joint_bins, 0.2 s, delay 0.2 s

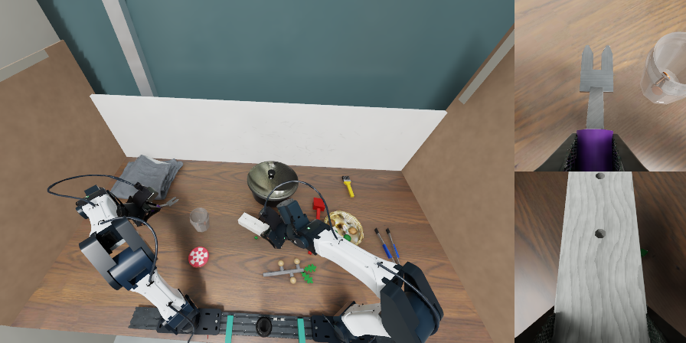R joints 38 82 53 -22 -14 -15, 274 10 151, 34 55 -76, 85 -53 -1, 44. L joints 47 106 85 -63 46 83, 332 441 176, 58 -42 -70, -60 -80 -2, 20. Camera -84 45 882, 67 1 -74, 5 -100 2

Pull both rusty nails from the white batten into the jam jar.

112 134 145 111 119 116 85 131 140 119 146 134 131 15
